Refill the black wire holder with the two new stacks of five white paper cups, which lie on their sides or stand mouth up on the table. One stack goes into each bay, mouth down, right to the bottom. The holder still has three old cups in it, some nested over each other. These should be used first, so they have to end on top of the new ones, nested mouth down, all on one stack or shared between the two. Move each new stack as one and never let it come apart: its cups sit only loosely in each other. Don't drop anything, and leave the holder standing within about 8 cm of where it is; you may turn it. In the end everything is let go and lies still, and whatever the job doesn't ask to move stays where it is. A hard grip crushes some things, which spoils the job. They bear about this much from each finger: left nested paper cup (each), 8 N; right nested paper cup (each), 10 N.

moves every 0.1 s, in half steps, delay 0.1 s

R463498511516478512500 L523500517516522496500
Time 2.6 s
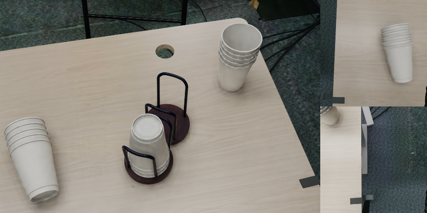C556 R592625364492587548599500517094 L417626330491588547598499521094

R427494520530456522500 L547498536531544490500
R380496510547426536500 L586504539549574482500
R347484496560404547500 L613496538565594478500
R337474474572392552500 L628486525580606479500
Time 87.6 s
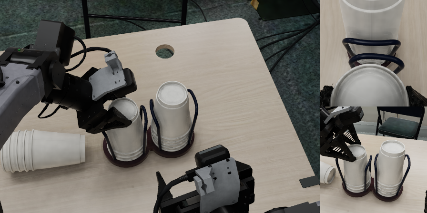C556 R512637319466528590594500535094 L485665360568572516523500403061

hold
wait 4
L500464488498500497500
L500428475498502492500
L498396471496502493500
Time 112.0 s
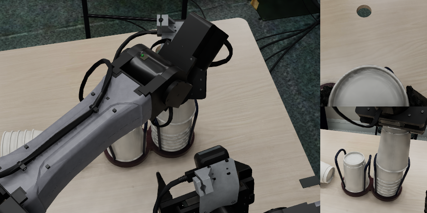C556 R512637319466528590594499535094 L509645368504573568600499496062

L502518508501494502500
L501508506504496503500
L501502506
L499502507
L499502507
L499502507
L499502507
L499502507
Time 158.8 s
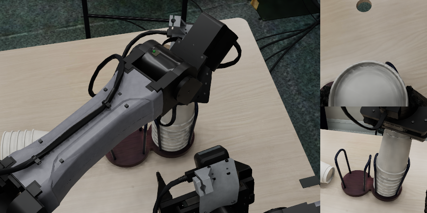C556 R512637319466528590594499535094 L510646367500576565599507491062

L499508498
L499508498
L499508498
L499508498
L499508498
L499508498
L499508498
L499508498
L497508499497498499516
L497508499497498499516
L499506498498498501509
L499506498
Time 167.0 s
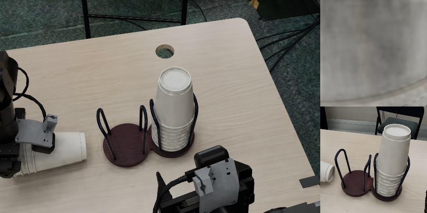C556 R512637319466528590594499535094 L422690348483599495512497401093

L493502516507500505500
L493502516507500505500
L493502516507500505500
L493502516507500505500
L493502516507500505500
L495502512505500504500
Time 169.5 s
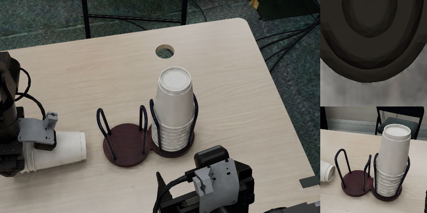C556 R512637319466528590594499535094 L422691349482598497519500402093

L499496498
L499496498
L499496498
L499496498
L501496497
L502496499
L502496499
L501496497
L499496498
L499496498
hold
L502496499
L502496499
L501496497499500498492
L499496498499500498492
L502496499499500498495
hold
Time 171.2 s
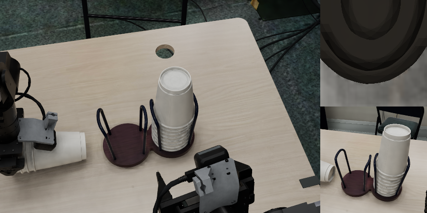C556 R512637319466528590594499535094 L422691349481598497519500402087

L502496499
L501496497
L501496497
L501498497
L501498497
L501498497
L501498497
L501498497
L501498497
L501498497
L502498495
L502500495
L502500495
L502500495
L502500495
L507470492502500483500
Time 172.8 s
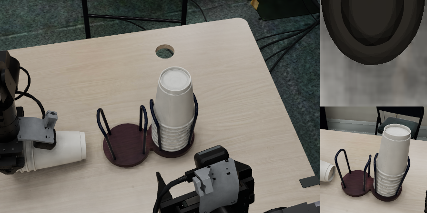C556 R512637319466528590594499535094 L422690349481598497519501402087

L513442491507500464500
L528402493515502432500
L548370496522502408500
L586358503524502391500
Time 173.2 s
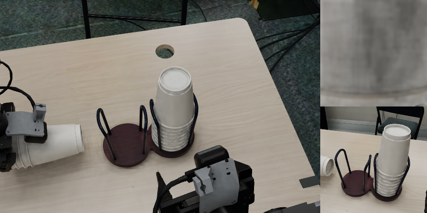C556 R512637319466528590594499535094 L421684350499600499522499402087

L620364502521502381500
L659362499521506385500
L677356498522504392500
L685376507523502396500
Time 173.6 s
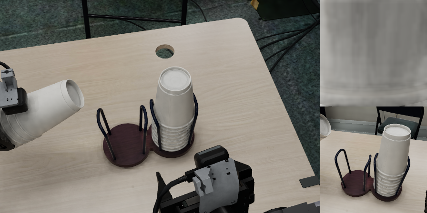C556 R512637319466528590594499535094 L431666352545589511523501403087

L691386518525500397500
L682398516528500393500
L666410520529498390500
L633420522530498401500
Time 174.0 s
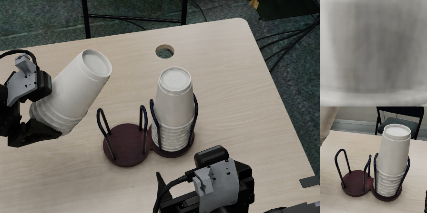C556 R512637319466528590594499535094 L457657353579560515521497402087

L607422521531502412500
L580424520533504431500
L561426519533506445500
L547432515531506458500
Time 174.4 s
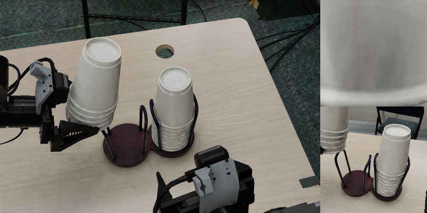C556 R512637319466528590594499535094 L473656355594528521524493403087

L543434511532508466500
L541450507526508472500
L542464506520510475500
L545472507520506478500
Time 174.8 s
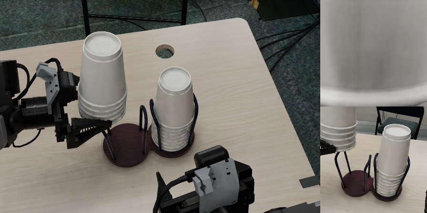C556 R512637319466528590594499535094 L478656358596515524525493403087

L544480510521502479500
L537498505521500484500
L527506503525500488500
L516514500523498492500
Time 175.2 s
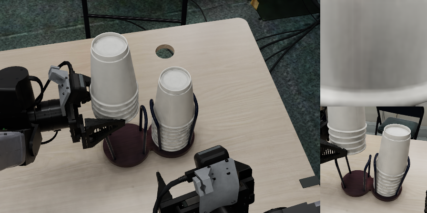C556 R512637319466528590594499535094 L484658360597506524524492403087

L511522496518500495500
L510512492515500498500
L509498491515500498500
L509488491515500498500
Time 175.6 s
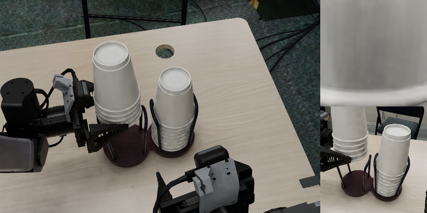C556 R512637319466528590594499535094 L484664361597504525525494403087

L509490488515502498500
L506490490512502500500
L502488492512504500500
L502488492511504499500
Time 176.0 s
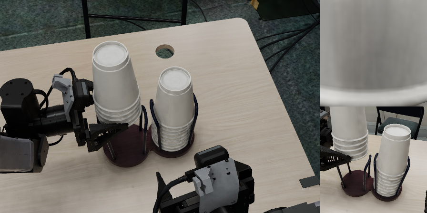C556 R512637319466528590594499535094 L484663362597503525525496403087

L502488492509504500500
L504488491511504499500
L506488490511504499500
L506488490511504499500
L506486490511504499500
L504486491511504499500
L504486491511504499500
L504486491512504500500
L506486490512504500500
L506486490511504499500
L506486490511504499500
L506486490511504499500
L514486488511506499500
L521486484511508499500
L519486485511508499500
L517486486512508500500
L508486489512504500500
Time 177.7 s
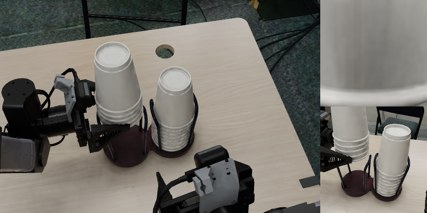C556 R512637319466528590594499535094 L485663361597503524524496403087

L501486493511502499500
L501486493511502499500
L501486493511504499500
L504486491511504499500
L504486491511504499500
L504486491511504499500
L504486491511504499500
L504486491511504499500
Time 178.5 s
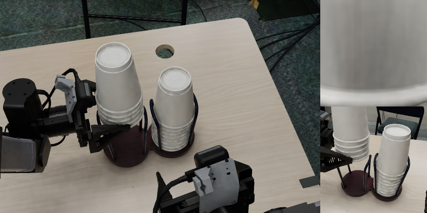C556 R512637319466528590594499535094 L485663361597503524524496403087

L504486491511504499500
L502490492509504500500
L501492493507502501500
L502496495
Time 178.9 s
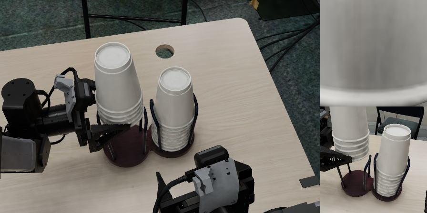C556 R512637319466528590594499535094 L485662361597502523523498403087

L502496495
L502496495
L500496496
L502496495
L502496495
L502496495
L500496496
L500496496
L502496495
L503514496503500498500
L501532497
L500550496
L501560493
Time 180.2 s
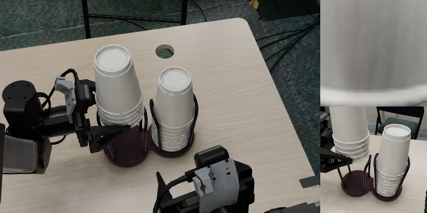C556 R512637319466528590594499535094 L485665361597501523523500403087

L501554493
L501550493502500499500
L501550493504500500500
L501550493506500499500
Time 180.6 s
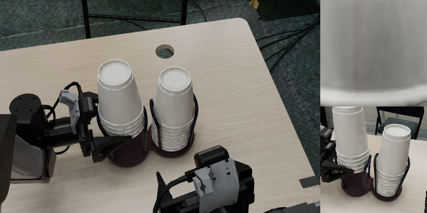C556 R512637319466528590594499535094 L485674361597501523523498403087

L501546493506500499500
L501538493506502499500
L500518496507502501500
L501504497507500501500
